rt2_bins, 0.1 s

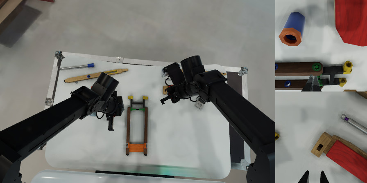R 385 -118 52, 5 30 -95, 53 -81 -23, 14. L 316 68 46, 1 -38 -93, 100 4 0, 0. Camera 226 3 759, 22 1 -98, 7 -100 0

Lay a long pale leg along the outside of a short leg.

0 135 119 128 124 135 96 203 128 128 128 128 128 128 255
